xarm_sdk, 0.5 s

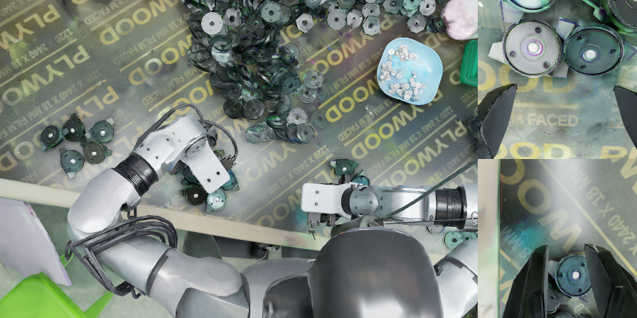R 147 -76 56, 0 33 -94, 100 -2 -1, 27. L 209 169 26, -11 -11 -99, -67 74 -1, 80. Camera 130 207 874, 10 -15 -98, 9 -98 16
right.set_servo_cartesian([146.9, -76.5, 55.5, -179.6, -19.5, 88.9])
right.set_gripper_position(278)
left.set_servo_cartesian([209.2, 168.8, 25.7, -179.3, -8.8, -138.1])
left.set_gripper_position(832)

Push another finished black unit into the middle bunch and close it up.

right.set_servo_cartesian([147.1, -76.7, 55.4, -179.6, -19.5, 88.9])
right.set_gripper_position(279)
left.set_servo_cartesian([186.1, 151.3, 18.3, -179.7, -8.5, -138.3])
left.set_gripper_position(833)
